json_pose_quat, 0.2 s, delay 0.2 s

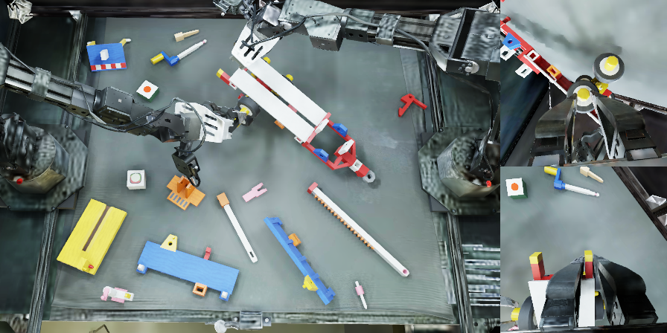R 231 23 140, 30 40 -87, 81 -59 1, 10. L 85 31 117, 36 -70 -61, 53 70 -49, 17. Camera -362 5 993, 35 0 -93, 1 -100 0
{"right": {"position": [0.231, 0.023, 0.140], "rotation": [0.115, -0.860, -0.440, -0.232], "gripper": 0.010}, "left": {"position": [0.085, 0.031, 0.117], "rotation": [0.279, 0.191, 0.878, -0.339], "gripper": 0.017}}

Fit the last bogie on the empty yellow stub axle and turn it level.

{"right": {"rotation": [0.114, -0.860, -0.440, -0.232], "gripper": 0.000}, "left": {"position": [0.087, 0.029, 0.118], "rotation": [0.280, 0.193, 0.878, -0.336], "gripper": 0.000}}
